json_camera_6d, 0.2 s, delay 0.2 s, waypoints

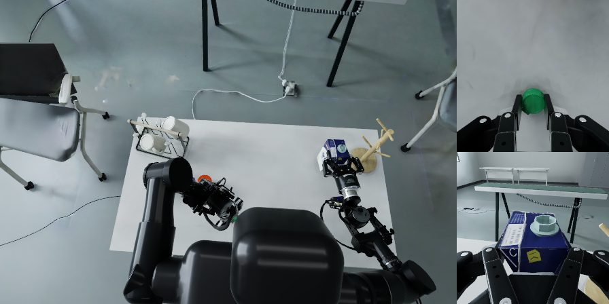R 411 0 1146, -8 -83 54, 100 -8 2, 65. L 20 261 1202, 19 40 89, 64 -74 20, 30. Camera 1222, -1 -42 -91
{"right": {"position": [0.411, 0.000, 1.146], "rotation": [-0.026, -0.545, -0.838, 0.996, -0.081, 0.022], "gripper": 0.065}, "left": {"position": [0.020, 0.261, 1.202], "rotation": [-0.742, -0.537, 0.401, 0.643, -0.741, 0.196], "gripper": 0.030}}

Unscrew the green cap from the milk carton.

{"right": {"position": [0.442, -0.011, 1.166], "rotation": [-0.004, -0.539, -0.842, 1.000, 0.021, -0.018], "gripper": 0.059}, "left": {"position": [0.019, 0.262, 1.203], "rotation": [-0.741, -0.539, 0.401, 0.644, -0.739, 0.196], "gripper": 0.024}}
